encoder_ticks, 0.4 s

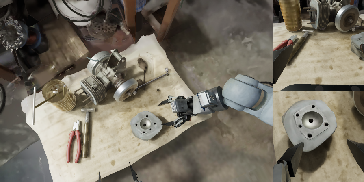R joints 7 55 -51 68 42 -23 -43, 638 -33 74, 25 64 -73, 95 -29 7, 72. L joints 77 -79 -31 -116 -8 24 6, 546 202 121, 96 -15 -23, -16 -99 -2, 101. Camera 551 120 767, 30 -15 -94, -44 -90 0
2128,2671,1465,2817,2528,1791,1554,72,2920,1154,1701,727,1951,2322,2114,101

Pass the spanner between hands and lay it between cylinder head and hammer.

2235,2798,1370,2573,2376,1875,1463,26,2920,1154,1701,727,1951,2322,2114,101
